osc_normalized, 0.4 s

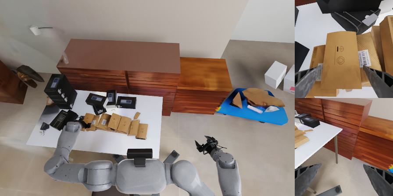R 260 -407 236, 78 29 -56, 37 -93 3, 78. L 467 503 82, 58 0 -82, -19 -97 -14, 78. Camera -111 -40 1357, 54 1 -84, -1 -100 -1

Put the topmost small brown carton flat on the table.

[0.000, 0.000, 0.000, 0.000, 0.000, 0.000, -1.00, 0.034, 0.003, -0.046, 0.000, 0.000, 0.000, -1.00]
